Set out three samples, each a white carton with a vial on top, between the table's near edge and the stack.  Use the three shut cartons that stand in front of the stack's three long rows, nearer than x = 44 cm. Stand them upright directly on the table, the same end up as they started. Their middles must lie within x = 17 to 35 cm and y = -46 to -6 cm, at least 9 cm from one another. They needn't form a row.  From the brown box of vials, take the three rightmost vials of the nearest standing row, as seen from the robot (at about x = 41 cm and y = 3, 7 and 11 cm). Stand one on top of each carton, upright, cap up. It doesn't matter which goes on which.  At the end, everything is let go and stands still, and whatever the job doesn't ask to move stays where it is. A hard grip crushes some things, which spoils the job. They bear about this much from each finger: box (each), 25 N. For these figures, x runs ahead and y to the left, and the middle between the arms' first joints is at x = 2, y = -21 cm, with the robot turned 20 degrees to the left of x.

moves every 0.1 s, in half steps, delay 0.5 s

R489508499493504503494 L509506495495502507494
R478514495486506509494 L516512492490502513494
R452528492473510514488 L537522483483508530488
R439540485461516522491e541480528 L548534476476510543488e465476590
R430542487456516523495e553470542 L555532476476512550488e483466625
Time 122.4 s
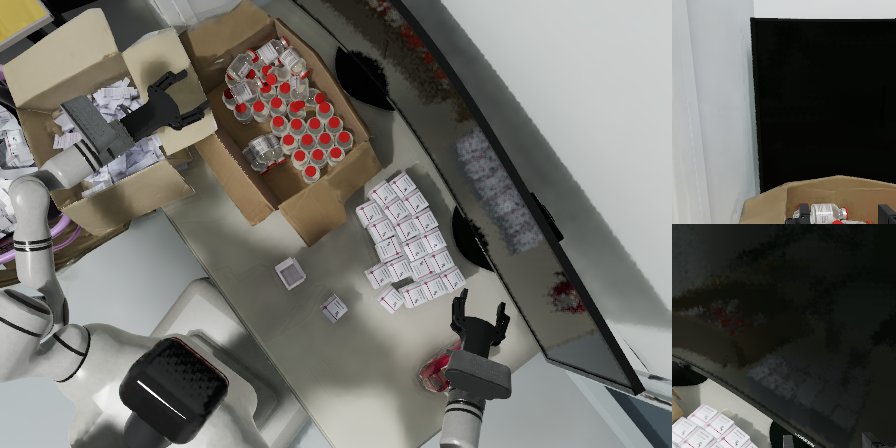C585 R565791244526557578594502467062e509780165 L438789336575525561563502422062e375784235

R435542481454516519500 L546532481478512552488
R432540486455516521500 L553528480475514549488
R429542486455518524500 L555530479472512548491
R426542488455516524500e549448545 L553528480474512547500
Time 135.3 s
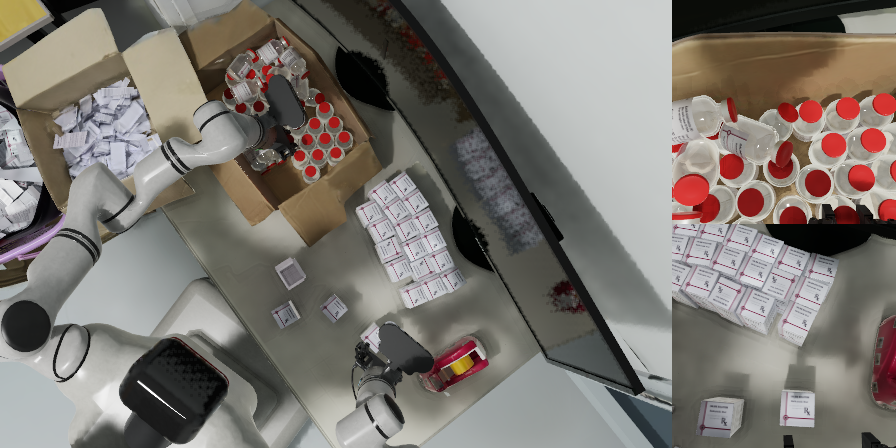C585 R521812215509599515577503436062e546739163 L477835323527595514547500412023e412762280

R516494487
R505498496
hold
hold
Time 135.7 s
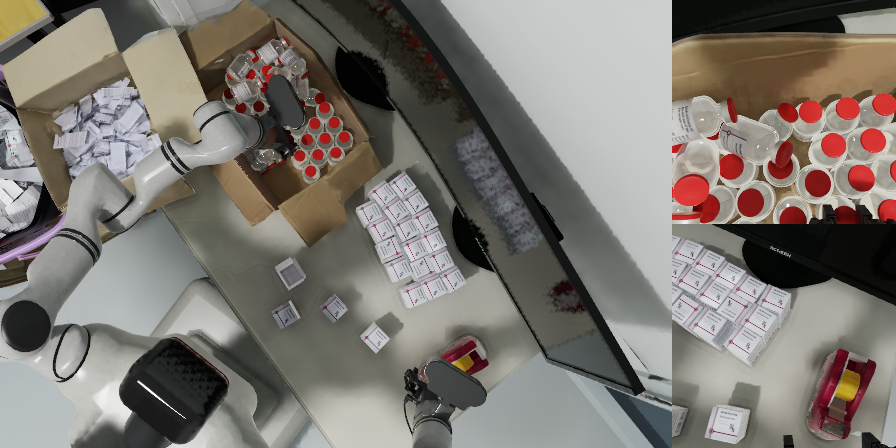C585 R546805205513597521585500448062e540728136 L477835323527595514547500412022e412762280

hold
hold
hold
hold
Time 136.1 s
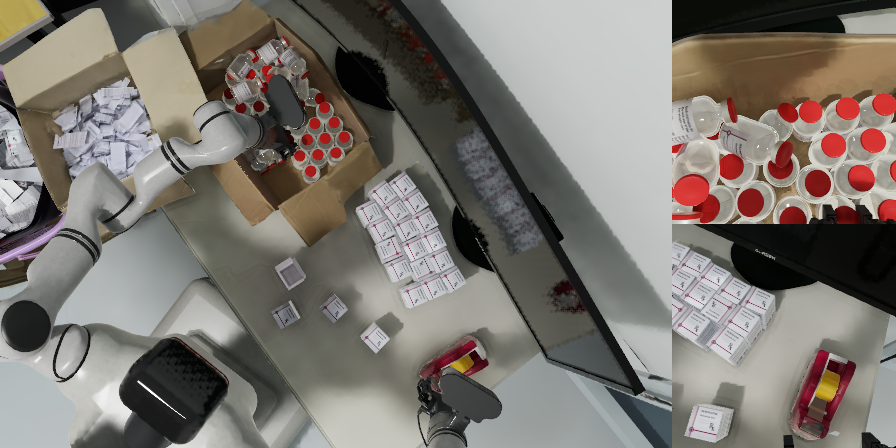C585 R550804202513597522586500449062e538726131 L477835323527595514547500412022e412762280

L500486500
L500470500
L501436502
L501412504
L503390503
L501380502
L514392473502512499490
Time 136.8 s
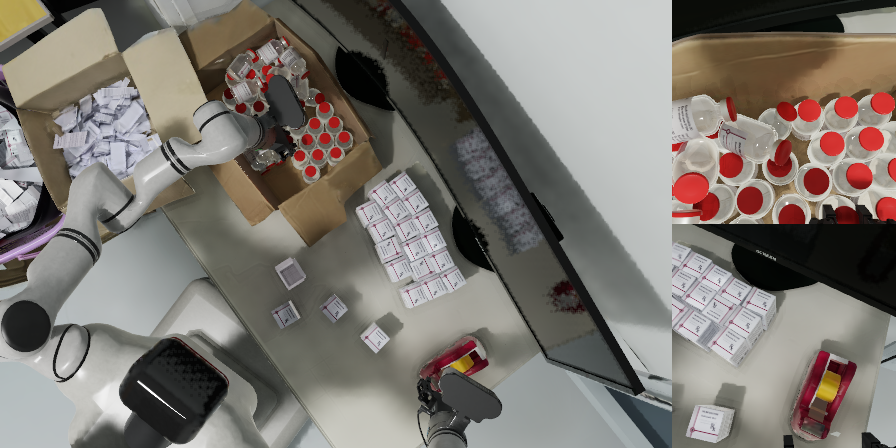C585 R550804202513597522586500449062e538726131 L476834322527595514547500412022e412761281

L524410444502522499490
L535450410500532500490
L541480395502540499490
L541498382498542501490
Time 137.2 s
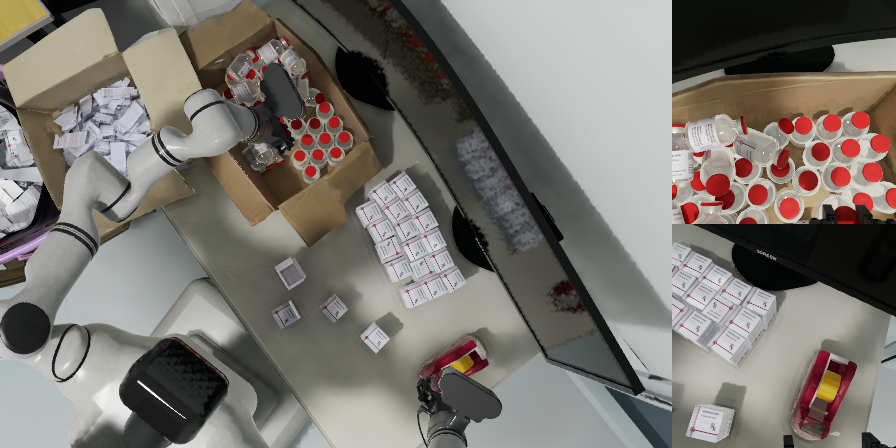C585 R550804202513597522586500449062e538726131 L476815322527595514547499412022e413755284

L543500382498542501490
L546500382500542500490
L545500381499542498490
L542500381499542498490e536492481
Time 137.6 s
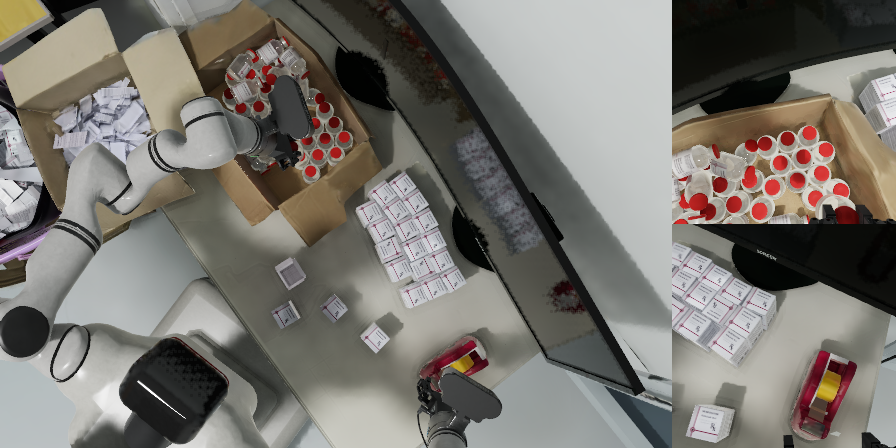C585 R550804202513597522586500449062e538726131 L481800312529595511534500406022e416750286

L542498381500542500490e539484481
L546498385500542500490
L545504384500542500490
L543516382499534498490
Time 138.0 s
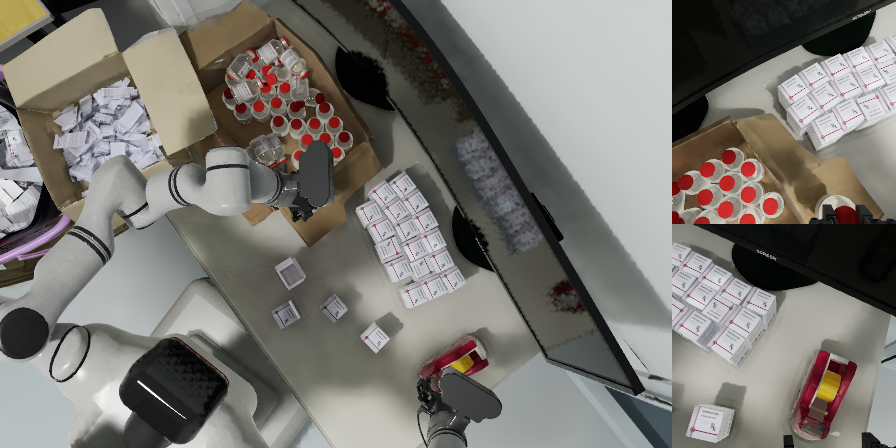C585 R550804202513597522586500449062e538726131 L491800285531595501501500400022e424752281

L543526382499526498490
L538532389498522501490e539484463
L538532392500522500490e538476464
L531520424499516498490
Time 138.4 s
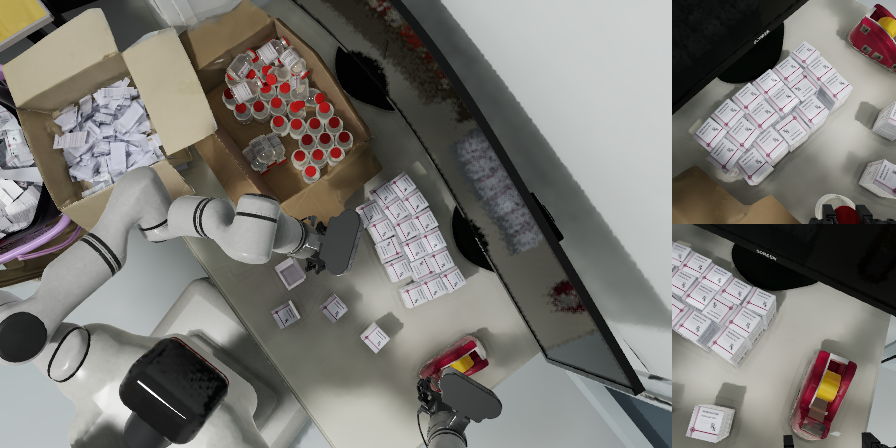C585 R550804202513597522586500449062e538726131 L500801261529595491470501405022e432750275

L518514446499510498490
L507508477
L502502490e504488505
Le502486509
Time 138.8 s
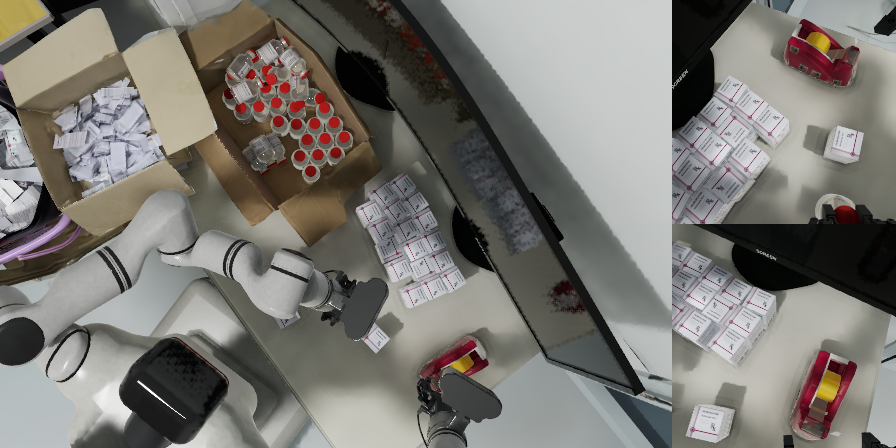C585 R550804202513597522586500449062e538726131 L508807238527595486453500412022e441748267

L503496503
hold
hold
hold
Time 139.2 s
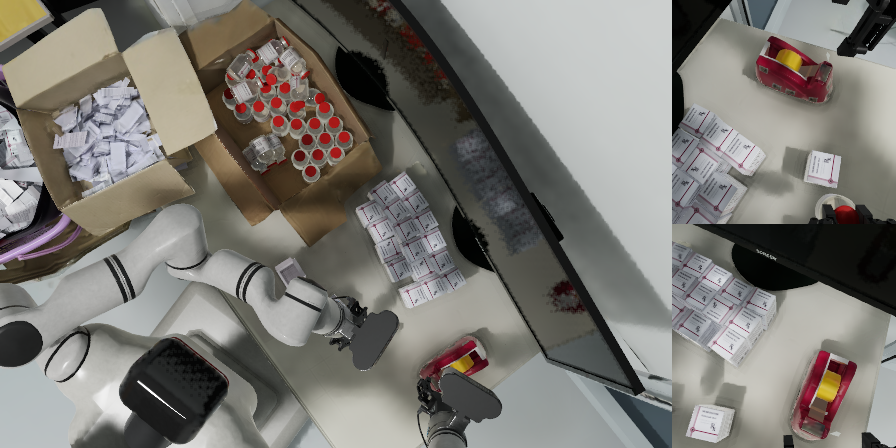C585 R550804202513597522586500449062e538726131 L511809228526595484447500415022e444747262

L514502491
L527504483
L546512468
L555518460e538458448
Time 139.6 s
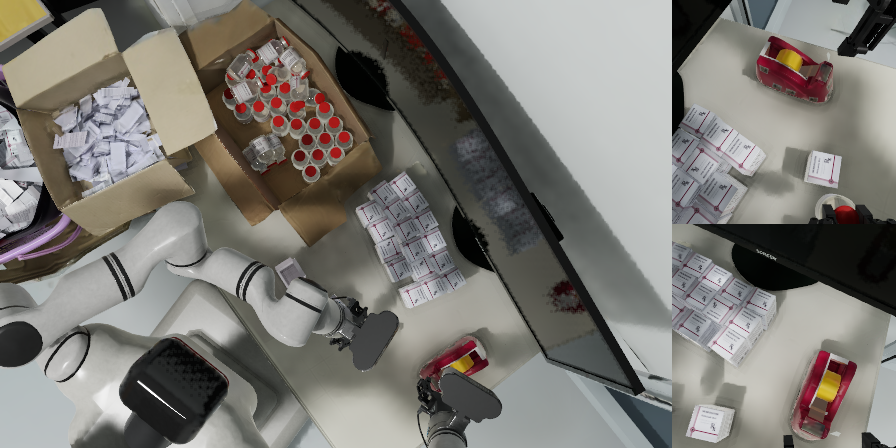C585 R550804202513597522586500449062e538726131 L512809228527595484447500415022e444746263

L535528467e523470465
L517530483
L505528496
L500518497
L499510498
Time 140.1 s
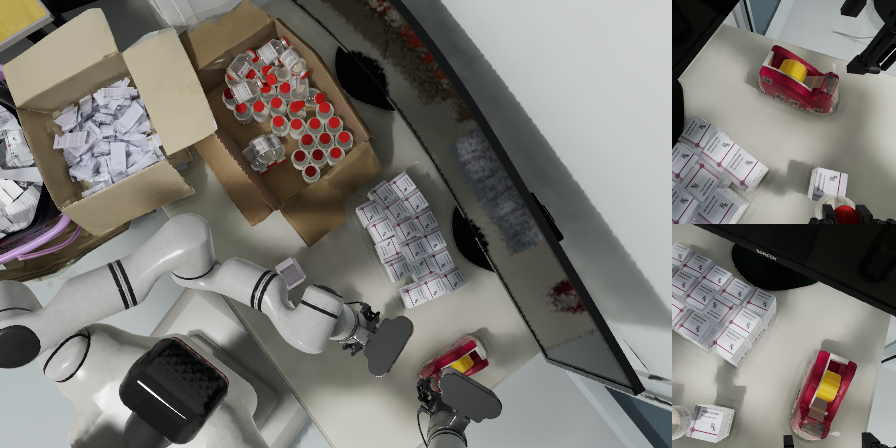C585 R550804202513597522586500449062e538726131 L518811225526595484448500415022e448743258

L500506500e504484505
L502502499500500500514e505478506
L503498500500500500510
L501500502500500500506
